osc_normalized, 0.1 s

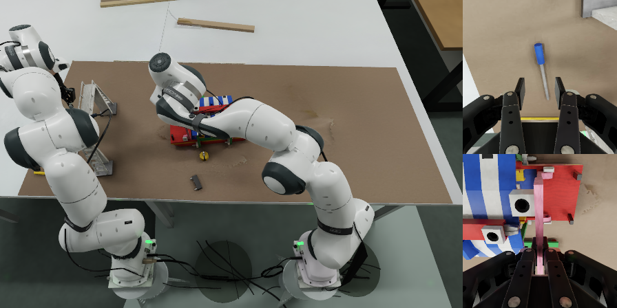R 511 183 194, 26 -3 -96, -11 99 -6, 9. L 539 693 143, -23 -2 -97, -2 -100 2, 40. Camera -189 -7 1126, 46 -1 -89, 0 -100 2

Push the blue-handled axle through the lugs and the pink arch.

[0.000, 0.000, 0.000, 0.000, 0.000, 0.000, 0.99, 0.000, 0.000, -0.075, 0.008, 0.002, 0.041, 0.08]
